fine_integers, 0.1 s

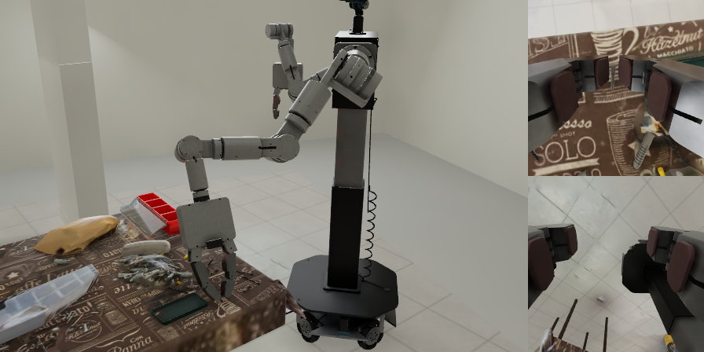R 353 -442 203, 0 2 -100, -100 3 0, 101. L 320 998 16, -27 33 -90, 77 64 0, 23. Base. Head 53 44. Camera -55 2254 864, 18 -92 -34, -98 -19 0
35302,-44175,20274,-21821,22452,203,10100,31995,99805,1564,-11581,-24712,-2597,2312,0,0,0,9285,7663

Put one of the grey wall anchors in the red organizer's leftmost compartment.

35301,-44172,20274,-21816,22467,199,10100,31913,99770,1376,-11591,-24712,-2586,2328,0,0,0,9269,7667
